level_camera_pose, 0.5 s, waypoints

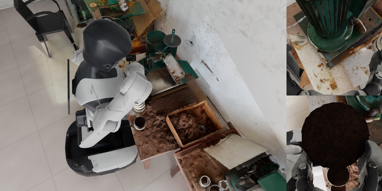R -72 1019 813, -8 79 60, 99 1 12, 83. L -90 1011 1094, 80 58 -16, -20 1 -98, 120. Camera 1317, 0 85 52, 100 1 0
R482755453492579560599501512083 L478753524580558484480501402120

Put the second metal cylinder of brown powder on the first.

R476778456484579559597500526043
